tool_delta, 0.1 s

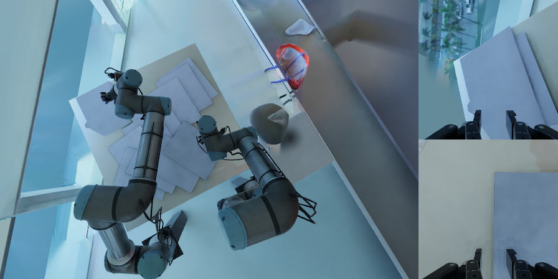R -11 1247 178, 0 100 0, -52 0 -85, 36. L -496 1140 330, -61 79 -9, 78 62 11, 37. Camera 1286, 0 99 12, 100 0 0

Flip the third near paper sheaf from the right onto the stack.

R504503520501501500499 L500500500500500500499
